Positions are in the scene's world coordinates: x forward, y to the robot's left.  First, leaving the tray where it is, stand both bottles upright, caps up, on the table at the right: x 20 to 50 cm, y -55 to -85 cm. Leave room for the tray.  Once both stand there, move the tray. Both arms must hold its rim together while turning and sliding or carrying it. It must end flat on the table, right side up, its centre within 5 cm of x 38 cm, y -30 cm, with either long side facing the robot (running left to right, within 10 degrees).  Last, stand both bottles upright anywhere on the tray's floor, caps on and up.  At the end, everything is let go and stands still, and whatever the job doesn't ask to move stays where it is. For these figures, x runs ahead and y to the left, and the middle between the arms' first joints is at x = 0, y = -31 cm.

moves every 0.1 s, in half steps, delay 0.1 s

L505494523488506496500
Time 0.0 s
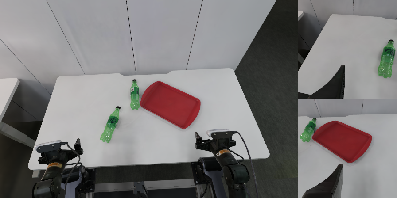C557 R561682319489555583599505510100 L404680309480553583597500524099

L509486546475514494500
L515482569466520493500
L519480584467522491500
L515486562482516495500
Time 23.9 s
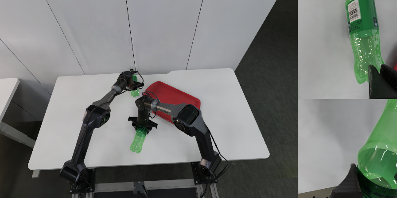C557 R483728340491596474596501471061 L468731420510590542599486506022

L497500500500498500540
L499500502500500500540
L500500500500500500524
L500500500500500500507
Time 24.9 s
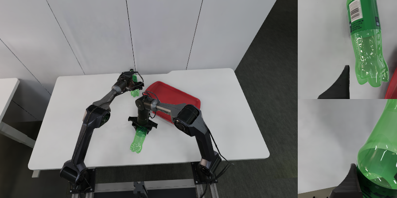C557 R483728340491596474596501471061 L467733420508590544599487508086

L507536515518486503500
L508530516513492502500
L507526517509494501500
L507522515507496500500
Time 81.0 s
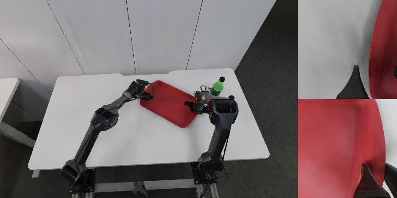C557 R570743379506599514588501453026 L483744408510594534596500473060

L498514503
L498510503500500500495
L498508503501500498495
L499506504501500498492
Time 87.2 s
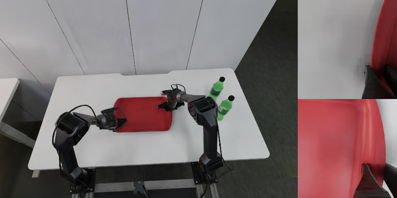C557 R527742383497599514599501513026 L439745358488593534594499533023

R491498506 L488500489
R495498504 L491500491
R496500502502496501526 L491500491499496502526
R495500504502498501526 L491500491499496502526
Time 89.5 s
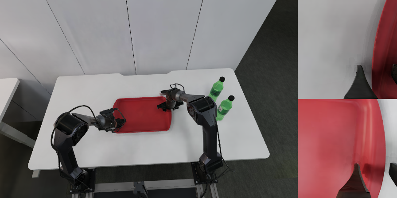C557 R526742384497599514599501516050 L438745357487593534594500535048

L496502495
L498502496
L498502496
R501468496 L499472492
R502436490 L499444484
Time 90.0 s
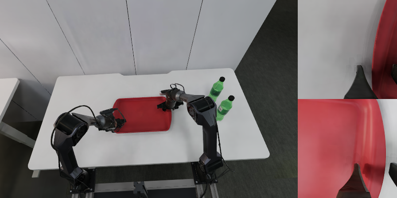C557 R526742384497599514599501516050 L438744357487593534594500535048

R522410472508498499500 L491416481502498501500
R539398454517494497500 L483404478503498500500
R554420445522492496540 L472412480506500499540
R564446445525492496540 L464424482506500499540
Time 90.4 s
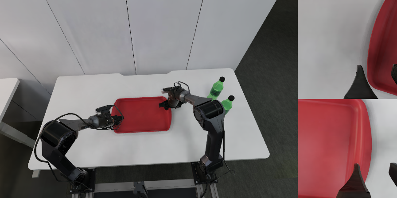C557 R530728378497598520598500518066 L436728355488592537593498537064

R566460448528492498533 L457434484506498502534
R569466454532494500514 L452436488507498500515
R572466457533496501505 L451436490507498500505
R568466462533498501500 L454440492507498500500
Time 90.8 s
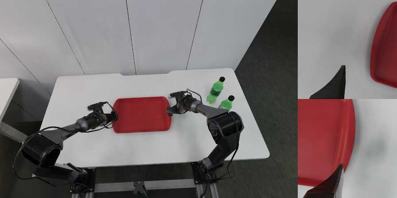C557 R539723369496594533597497523098 L429717354488590542593495537098

R570466464535502503500 L471462492
R573466463537504504500 L486484495
R564472469532504503500 L497498498
R564474472533506501500
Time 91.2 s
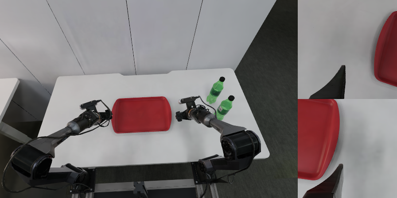C557 R551718362494587550598494521099 L425711353486589543592495538098

R570472474536510501500
R559476478530510502500
R561476479530512502500
R568476480532516500500
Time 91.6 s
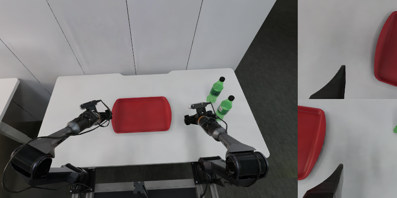C557 R562715358497577564599492515099 L425711353487589543592495538098

R559480483527514500500
R561480487524516497500
R571478489524518497500
R569480490523518499500
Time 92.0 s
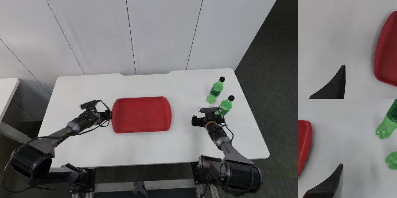C557 R573712356504566575600491503099 L424711353487589543592495538098

R569482492522516501500
R571484496519516504500
R572488499518516505500
R549496500511512505500
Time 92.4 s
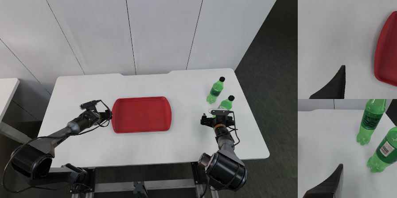C557 R586708355513556582599491490099 L424711353487589543592495538098

R542496503510508507500
R543496506508504506500
R541492507509504504500
R533494509507502505500
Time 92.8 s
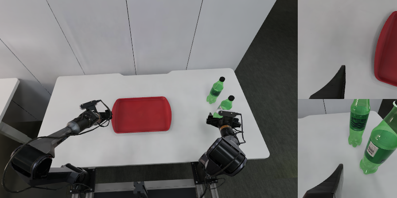C557 R594709356515552584599497484099 L424711353487589543592495538098

R527496507507502505500
R523496506505502503500
R519496504
R518496503503500502500
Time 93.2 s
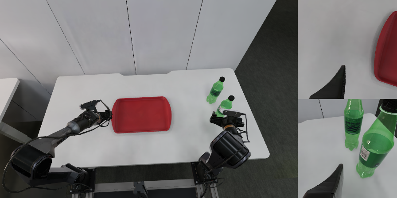C557 R598708357515550585598499483099 L424711353487589543592495538098

R518498503505500503500
R518498503
R513498502
R506498502
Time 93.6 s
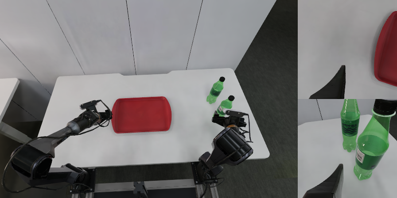C557 R600708357515549586598501483099 L425711353487589543592495538098

hold
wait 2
R512512525
R520526551
R524526556
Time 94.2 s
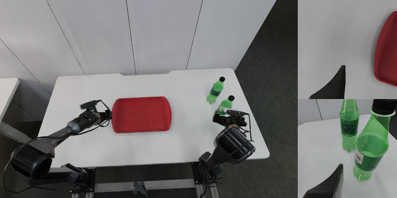C557 R601709359514549586599502483099 L425711353487589543592495538098

R524524556
R520524558
R515522552
R513518544
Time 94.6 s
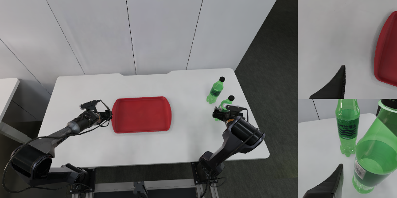C557 R605715369514550586599502483099 L425711353487589543592495538098

R510512531
R507508525
R504502515503502500460
R501498508503502500460
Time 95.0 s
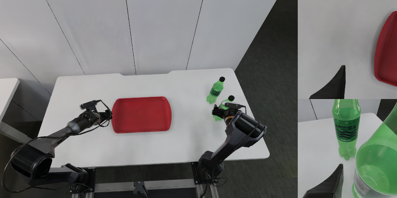C557 R606718374514550585598502483092 L425711353487589543592495538098

R499496504503502500460
R500496503501500498460
R500498503501500498460
R500498503500500500460
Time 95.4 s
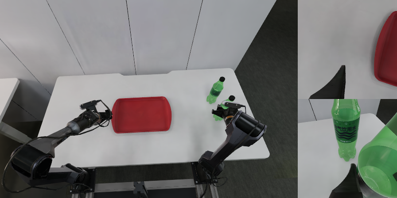C557 R606718374515550586598502482061 L425711353487589543592495538098

R500496503500500500460
R496478502
R492460501
R487440501
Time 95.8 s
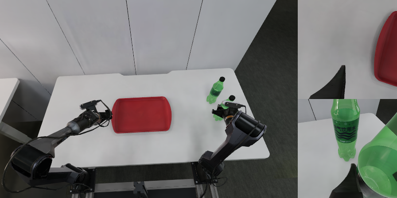C557 R606716374515550585598502481061 L425711353487589543592495538098

R486428502
R489446502
R494470501
R497486500
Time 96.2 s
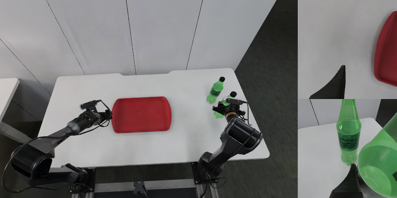C557 R604709374515550585598502482061 L425711353487589543592495538098

R499488502
R499486502
R499486502
R499488502
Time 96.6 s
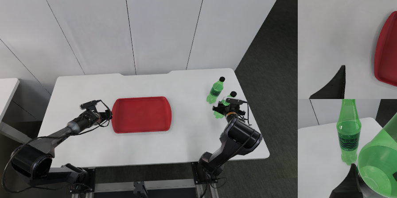C557 R604708374515550585598502481060 L425711353487589543592495538098

R499492502
R499492502
R499492502
R499492502
R499492502
R499492502
R500494503
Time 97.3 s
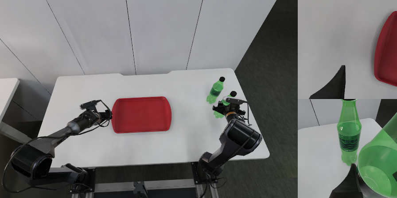C557 R604708374515550585598502482060 L425711353487589543592495538098

R500494503
R500494500
R500496500
R500496500
R500496500
R500496500
R500496500
R500496500
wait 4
R470496501503494500490
R441490500504488498490
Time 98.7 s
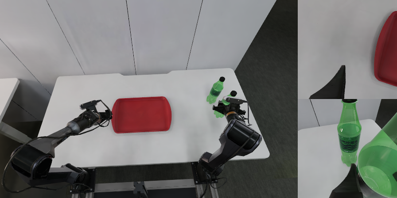C557 R603707375514549586598501483060 L425711353487589543592495538098

R418488498502484497490
R441494497501490498490
R442496496501490498490
R433496494501488498490
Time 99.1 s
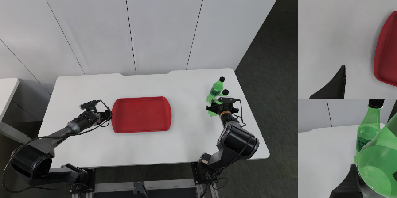C557 R592704375508547588600500491060 L425711353487589543592495538098

R419494494502484497490
R445498495501488498490
R445500495503488500490
R435500496502484501490
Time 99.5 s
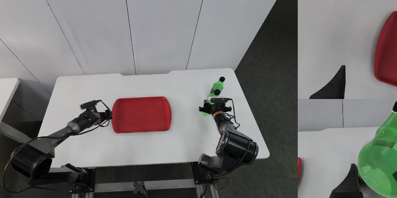C557 R581703375501546589600498500060 L425711353487589543592495538098

R417496496503480500490
R442498496501486498490
R443500494501486498490
R433502494500484500490
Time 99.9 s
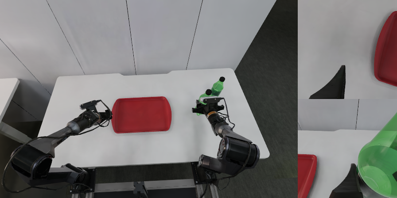C557 R570701375492544589599498511060 L425711353487589543592495538098

R419500494500478500490
R445502495500486500490
R445502495498486499490
R435504496498482499490
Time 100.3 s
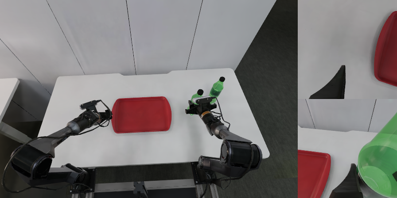C557 R558701375482544588598497521060 L425711353487589543592495538098

R420502495498478499490
R445500498500486500490
R444500500500486500490
R434502503497482500490
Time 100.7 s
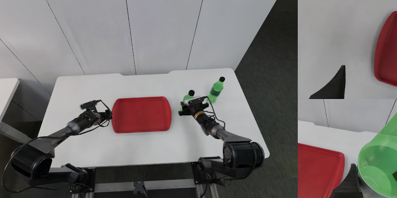C557 R547700373472544585595497533060 L425711353487589543592495538098

R418502501497478500490
R444506502497486500490
R443510501496486499490
R433512502496484499490
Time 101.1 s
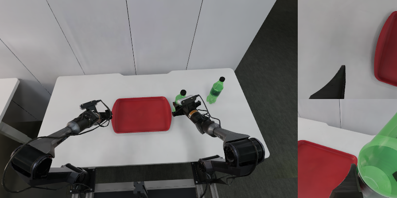C557 R535699373462544582590498543060 L425711353487589543592495538098

R417512503497480498490
R444510502497488498490
R444510502497488498490
R433512502494486498490
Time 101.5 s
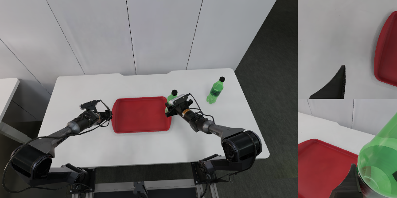C557 R524700373455545577586498552060 L425711353487589543592495538098

R418514501494484498490
R443514501497488498490
R443516501497490498490
R433516502497488498490
